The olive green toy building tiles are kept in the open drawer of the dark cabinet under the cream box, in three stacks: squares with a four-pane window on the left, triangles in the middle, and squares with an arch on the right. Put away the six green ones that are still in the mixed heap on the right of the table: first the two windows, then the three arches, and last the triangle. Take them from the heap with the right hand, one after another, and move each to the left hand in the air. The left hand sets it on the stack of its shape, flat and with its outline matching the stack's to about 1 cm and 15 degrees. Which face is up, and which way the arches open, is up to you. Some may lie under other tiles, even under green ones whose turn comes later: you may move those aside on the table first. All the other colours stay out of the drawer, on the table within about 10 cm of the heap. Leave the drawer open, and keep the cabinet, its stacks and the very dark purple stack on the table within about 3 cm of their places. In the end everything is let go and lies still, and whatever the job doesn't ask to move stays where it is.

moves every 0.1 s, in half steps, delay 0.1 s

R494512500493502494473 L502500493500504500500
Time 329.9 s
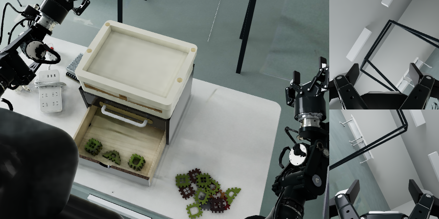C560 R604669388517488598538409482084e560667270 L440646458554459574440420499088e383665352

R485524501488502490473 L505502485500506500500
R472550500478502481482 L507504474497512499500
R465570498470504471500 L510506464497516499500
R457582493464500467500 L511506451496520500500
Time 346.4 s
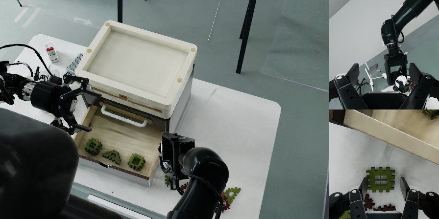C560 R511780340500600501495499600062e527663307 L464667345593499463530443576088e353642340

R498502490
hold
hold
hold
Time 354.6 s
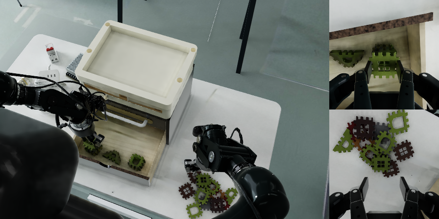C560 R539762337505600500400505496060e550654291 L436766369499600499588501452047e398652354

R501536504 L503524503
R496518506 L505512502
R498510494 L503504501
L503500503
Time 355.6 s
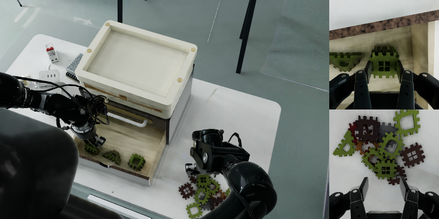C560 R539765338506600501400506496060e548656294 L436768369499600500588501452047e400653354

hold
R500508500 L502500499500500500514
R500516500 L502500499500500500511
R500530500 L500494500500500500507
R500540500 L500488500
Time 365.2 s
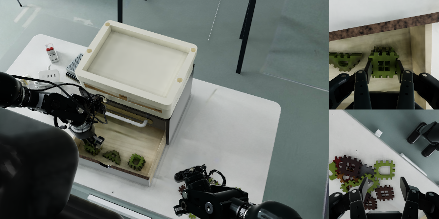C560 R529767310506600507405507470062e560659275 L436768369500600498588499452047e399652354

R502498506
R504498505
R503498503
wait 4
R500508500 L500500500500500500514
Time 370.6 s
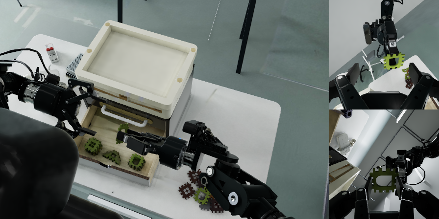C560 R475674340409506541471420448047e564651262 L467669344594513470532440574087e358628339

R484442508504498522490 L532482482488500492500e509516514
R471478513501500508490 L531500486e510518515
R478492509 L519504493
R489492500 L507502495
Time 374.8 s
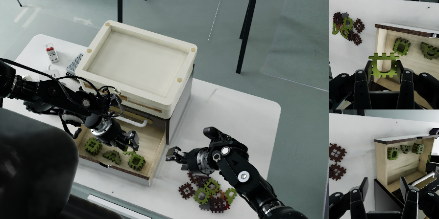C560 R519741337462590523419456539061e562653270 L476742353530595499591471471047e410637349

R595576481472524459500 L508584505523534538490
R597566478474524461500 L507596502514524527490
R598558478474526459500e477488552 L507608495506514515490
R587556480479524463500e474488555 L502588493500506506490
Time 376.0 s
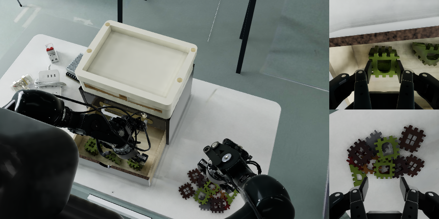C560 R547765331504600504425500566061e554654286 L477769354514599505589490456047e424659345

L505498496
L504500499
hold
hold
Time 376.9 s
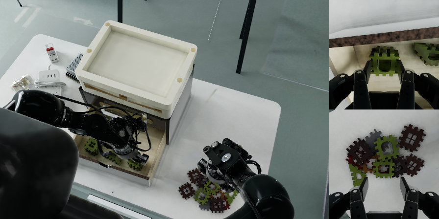C560 R547766333504600505424500565061e553656288 L477769353514599504589489456057e424658346

R498550490e478518526 L501488502
R498548488e476514528 L501472502
R498534501 L499460503
R496524506 L500434504
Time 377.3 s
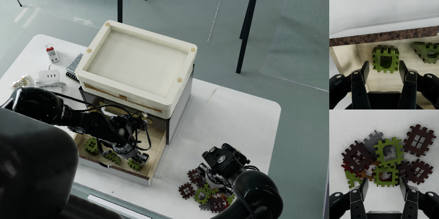C560 R547773332504600505424500566061e550658290 L478764353514599504589489456057e423654346

R496526491 L499414503
R498522488 L502424506
R500518489e488504513 L500446506e500444494
R499514492e490500512 L498474501e506466493
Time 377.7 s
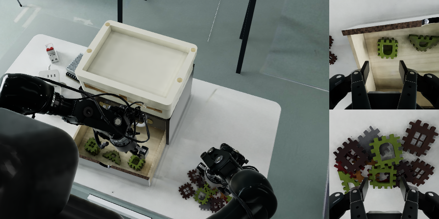C560 R547777331504600504425500566061e549660292 L478750353514599504589489456057e421645347

L500492504
R500498504
hold
hold
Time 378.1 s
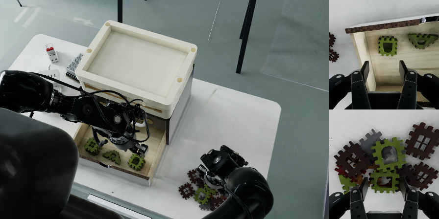C560 R547777331504600504425500566061e548660293 L477749354514599504589489456057e422641347

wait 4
R500500500500500500478 L499492498500500500531
R500500500500500500478 L499486498500500500531
R500500500500500500486 L500474500497494493519
R500500500500500500492 L499466498494488485500e474464505
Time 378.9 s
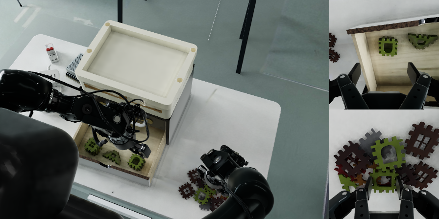C560 R547777331504600504425500566046e548659293 L478746352517598503590485458086e419638347

R501490504500500500492 L501454497489482476500e456456508
R503480507500500500492e493476511 L497448497487478473500
R485456510502496506490e501454504 L495440498482474470500
R464436514507490512490 L497436493480476469500
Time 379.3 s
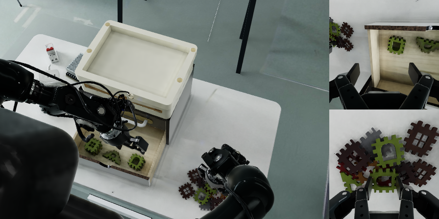C560 R546773332502600504424499565046e549656292 L478737350534594497590467473087e409633349

R432430519515480528490 L499434496478476470500
R409430524521474539490 L495434493476476471500
R399424521524474540490 L495432493476476471500
R403418520526474539490 L493432494474476471500
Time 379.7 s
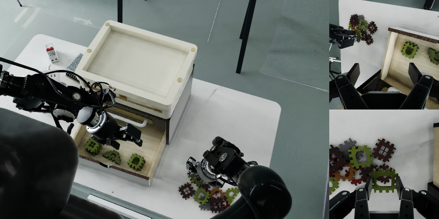C560 R527759337476596516418471549046e553647288 L478723349554583489583445495087e393630351

R404410517528476541490 L492428495472478470500
R409404515529478538490 L492428495470480471500
R414398511531478535490 L490426495470482473500
R419396512532480535490 L488426496469482473500
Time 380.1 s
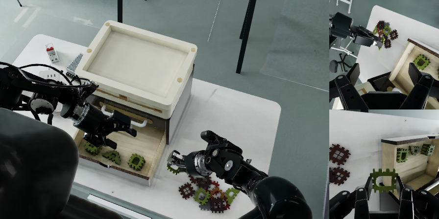C560 R507739340446579529424440523046e557642280 L476709346572567481569431520087e378630349

R424392508532482535490 L488424496467484474500
R427388506534482534490 L486424497467486474500
R436384505536484533490 L484422497467486474500
R441384503536486533490 L481422496467488474500
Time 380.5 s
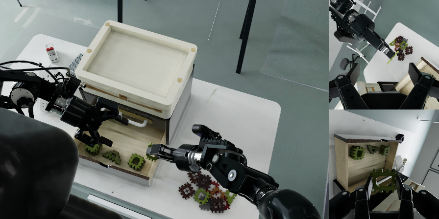C560 R489711342422550538443418491046e560641272 L474691344587543474550428548087e366631344

R446382499535488531490e514514465 L480422497465490477500
R450384493535490531490e514520465 L478424498465492477500
R460384490534492532490 L477422496465494477500
R463384488534494532490 L475424497464496479500
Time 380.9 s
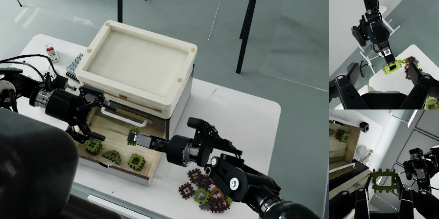C560 R480688342412523541462414466046e562643267 L470676343593522471537435566087e360631341

R472388487535496530490 L492442495472498483500
R477398485531496527490e509528479 L506460493481500488500
R475440497517498517490e505536492 L518482487489500493500e503514507
R472484506504502509490 L525498486e509516512
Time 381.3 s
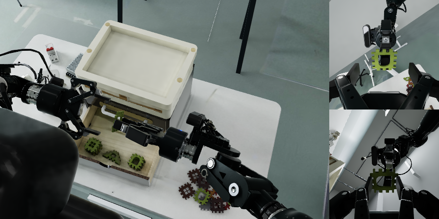C560 R474666341409497540478419446046e563645265 L471667342595509470530443576087e357632340

R481502505 L515502490
R491504499 L506500493
R500508500
R500508500
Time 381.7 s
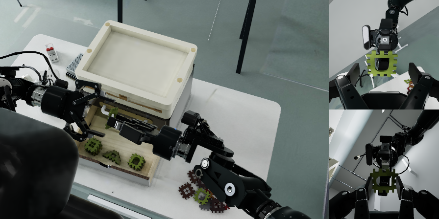C560 R471666341409496541479419446046e563647266 L473667341595508469530443577087e358633341

R500506500
R500506500
R500504500
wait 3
L499498503503502503460
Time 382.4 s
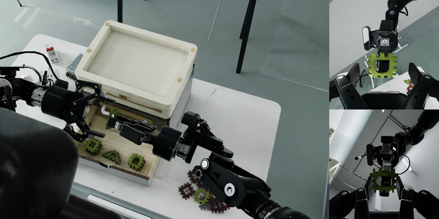C560 R471666341409496541479418446046e563647266 L473667341595509469531443576081e358632341

L496496506505502507460
L497496508504500505463
L498496505503498501482
L498500501500500500491
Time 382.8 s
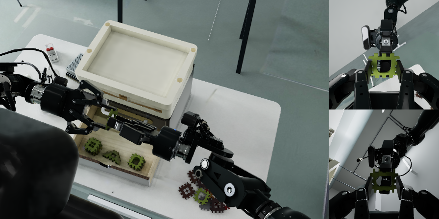C560 R471666341409496541479418446046e563647266 L473667342594512469532442575047e358632340

L498500501500500500491
L498500501500500500491
hold
R503500501500500500516 L493500503
R504500499500500500516 L487498505
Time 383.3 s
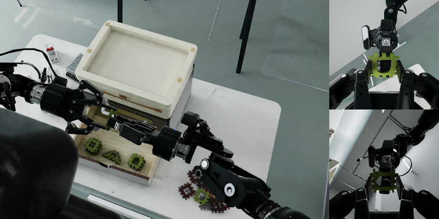C560 R471666341409496541480418446050e563647266 L472667341594512468533442575047e357632340

R511502496499500498511 L479512512508500503490
R514502492 L471526520515498507490
R526514490500500496500e506518472 L492562518530498516490
R536526488500500489500e508520465 L516590515542500525490
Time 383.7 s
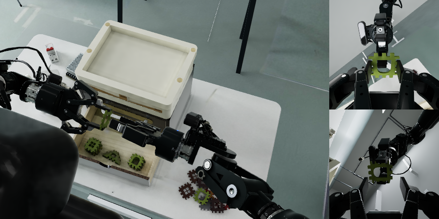C560 R473666339408497540479419445061e564648264 L468674344593522471536435567047e357631340

R537578497499504470500 L527600505545506528490
R529612504506502453500 L527600503545510528490
R529624504505500447500 L525600503544512530490
R533622502505498445500 L523598504544514530490
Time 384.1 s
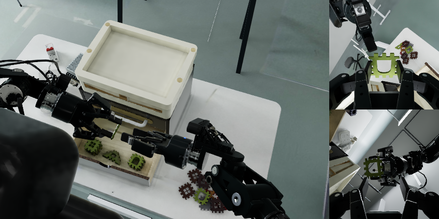C560 R480688339412524541455430444061e564649261 L473695347583551479555427540047e365632345

R540616498507492444500 L519596506544516530490e565508529
R545614496505490445500e497506510 L517596506542518531490e573510528
R554610495502488444500e498506511 L515594505538522533490
R559612486501488446500 L512594504537524535490
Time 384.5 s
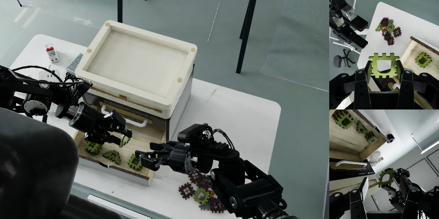C560 R492716337429561536433459438061e564649263 L476718349564576490577436506047e383633350

R566606481499486447500 L512592508536524538490
R568598483499482447500 L509590507534526538490
R573588485496480446500 L507586508532528539490
R576584482495478446500 L505584507530530540490
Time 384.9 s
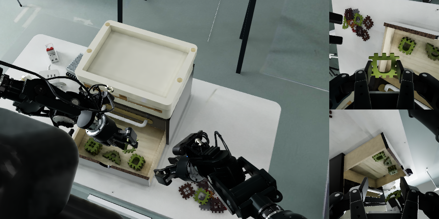C560 R507738332454585526431485429061e563650268 L477736352539592501590463478047e404635350

R581574482493476449500 L505582509528532541490
R586570478492476450500 L505584507525532542490
R586558478488476451500 L506596504515522528490
R587554475485474450500 L506610498508514516490
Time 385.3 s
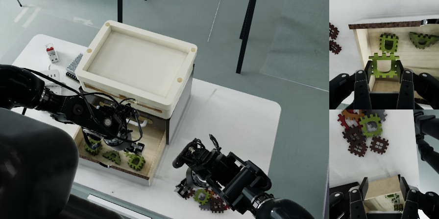C560 R524752326481597515440500420061e560650274 L477751354518598510590488458047e420642347

R576550482488476457500 L500592494503506507490
R565550484487480466500 L503566490
R536548493493488481500 L501540497
R507544502498496494500e480516531 L500528496
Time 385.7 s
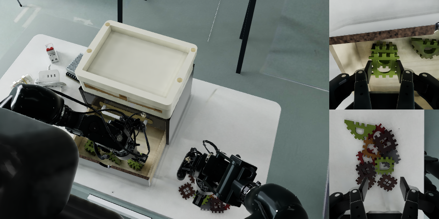C560 R537764323504600506452507413061e557652282 L477766354515598512589492455047e425654345

R499530498e487506522 L501514497
R500506504 L501506497
R501496508
R503494507
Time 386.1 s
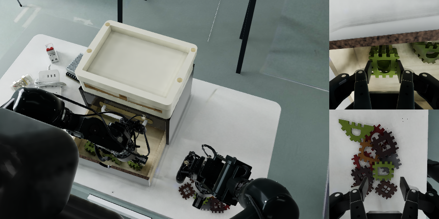C560 R536767322504600505452506412061e555653285 L477768354515598511589492456047e425657345

R503494507
R503496507
R501498504
hold
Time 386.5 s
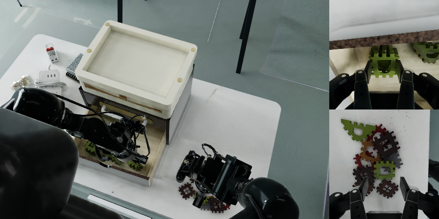C560 R537766323504600505452507412061e555653285 L477768354515598511589492456047e425657345

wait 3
R500508500 L502498499500500500514
R500516500 L502498499500500500512
R499532496 L500494500500500500508
R496548491 L498488501
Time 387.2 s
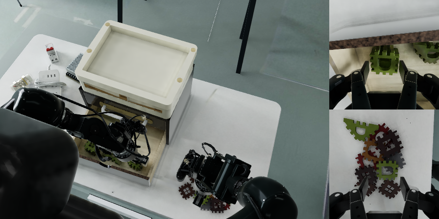C560 R537769324505600506452508412061e554656286 L477767353515598511589492455057e424656346

R496548491 L498474501
R496542491 L499462503
R496532491 L501436504
R496526491 L500416504
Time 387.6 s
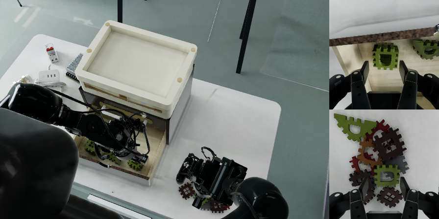C560 R537776324505600506452507412061e552660288 L477757353514598511589492455057e423649346

R497520493e491506510 L500428506
R499518492e493504509 L500450504e502446493
R500506500 L498476501e507466491
R499502503 L500490504
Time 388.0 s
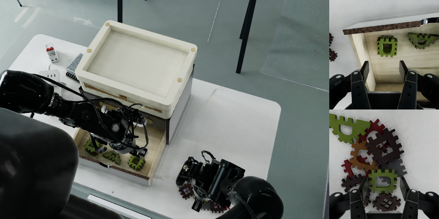C560 R537779323504600505452507412061e551661288 L477749354515598511589491456057e422641346

hold
hold
hold
R498500501500500500477 L499492498500500500530
R497500499500500500477 L499486498500500500530
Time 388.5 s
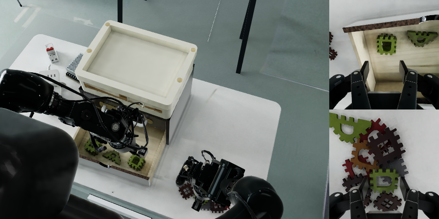C560 R537779323505600505452507412050e551661289 L477748353515598511589492455076e421639346

R499500498500500500486 L500474500497494493519
R499500498500500500492 L501466497492488486500
R499488498500500500492 L501454497486482475500e453460511
R500478500500500500492 L501448497484478470500e440460512
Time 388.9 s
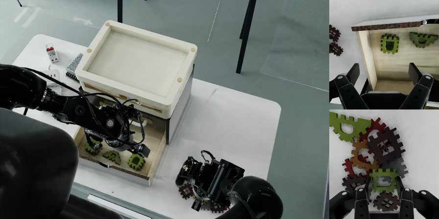C560 R536777322504600505453506412047e552659288 L478741351527596505591477465087e414635348

R487454511505504507490 L496442501484476470500
R472438515508508514490 L496438495479476467500
R443430526513516529490 L498434494476476466500
R421430534516522543490 L497434497475476469500
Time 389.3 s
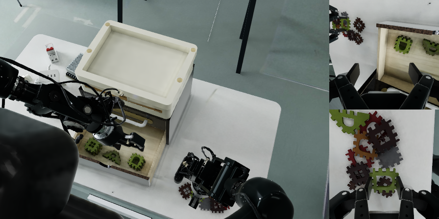C560 R529768325493599510446504416047e555655284 L478730350546589498587455482087e401630350

R415424536516524547490 L494434496473476469500
R417420529513526546490 L494432496472478470500
R417414525510524550490 L492430495470480471500
R421410522508522550490 L492428497470480471500
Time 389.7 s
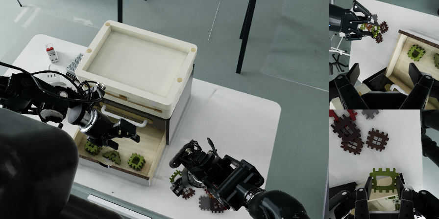C560 R510750333461589524433491426047e560652276 L477716347564576489577436506087e385630350

R424404520505522552490 L489428498468480472500
R425398518503520552490 L489426498468482472500
R433394515502516551490 L487424499466484472500
R436390512500514551490 L486424497466486472500
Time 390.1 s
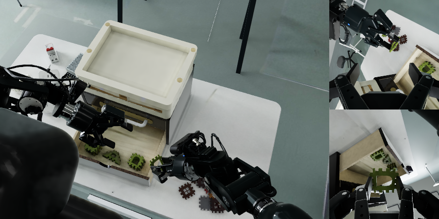C560 R494728338435568534431467435047e562650269 L475701345580557480560427532087e371630347

R442386511498514552490 L483424500465488475500
R446384510498512552490 L482424498465490475500
R453380505498510552490 L479422501465490475500
R458378501496508551490 L478422500464492477500
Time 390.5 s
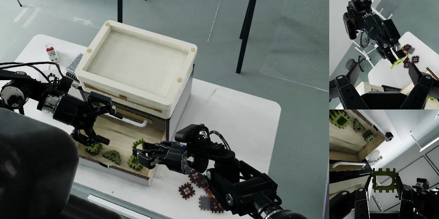C560 R481699341416535541447438442047e564650265 L472683344591532473542430558087e361631342

R466376500494504552490 L476424498464496477500
R469374497494502552490 L476424498464498477500
R479386495494500547490 L489442500470498484500
R482394492496498544490e502520489 L505458496479498489500
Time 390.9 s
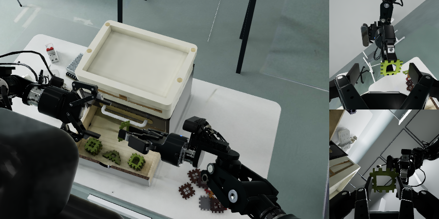C560 R475672341409504541472421445047e564651263 L469668343595511469531441574087e357632340

R477436500497498527490e500528500 L519482493489500493500e503514507
R470480505496498512490 L525498488e509516514
R478498504 L516504492
R491500499 L505502496
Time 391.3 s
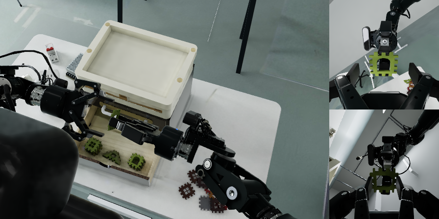C560 R471666341409496540480418446047e564653264 L473667341595508469530443576087e358633341

hold
hold
hold
L500500500501498504460
L498500501502498506460
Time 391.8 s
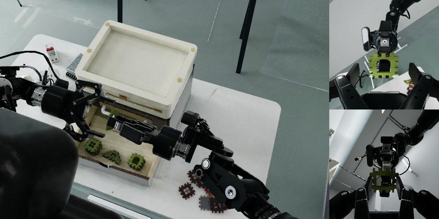C560 R471666341409496540480418446047e564654264 L473668341595510469531443576075e358633341

L496496501501500504462
L499498503501500502481
L498500501501500502491
L498500501501498502491
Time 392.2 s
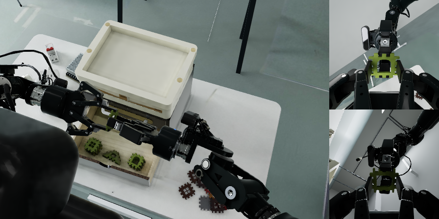C560 R471666341409496540480418446047e564654264 L473667341595511469531443576047e358632340

L499500503500498500491
L501500502
hold
hold
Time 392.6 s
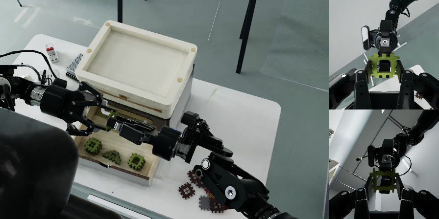C560 R471666341409496540480418446047e564654264 L473667341595511469531443576047e357632340

hold
R503500501500500500514 L494500502
R504500499500500500512 L491500504
R509500496500500500508 L476508509506500504490
R512500493 L465518515511502507490
